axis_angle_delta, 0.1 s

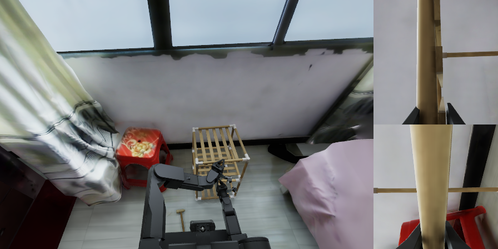R 491 -191 319, 99 12 -8, -8 -2 -100, 17. L 503 -189 568, 78 -62 0, -1 0 -100, 22. Camera -62 58 1528, 69 -2 -73, -5 -100 -1

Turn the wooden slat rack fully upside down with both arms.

right position: 0.6 0.3 -0.6; rotation: -0.08 -0.47 -0.88 1.5; gripper: 0.0
left position: -0.8 -0.1 -0.3; rotation: -0.40 -0.36 -0.84 1.8; gripper: 0.0
